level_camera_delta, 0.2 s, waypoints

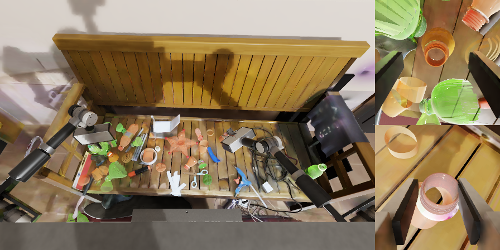R 218 877 499, -30 73 61, 82 -13 56, 27. L -416 826 403, 0 100 0, 98 1 19, 47. Base. Head 0 57. Camera 942, 0 84 54, 100 0 0

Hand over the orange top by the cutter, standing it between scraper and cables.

R499500500500500500473 L500500500500500500499 B500500500
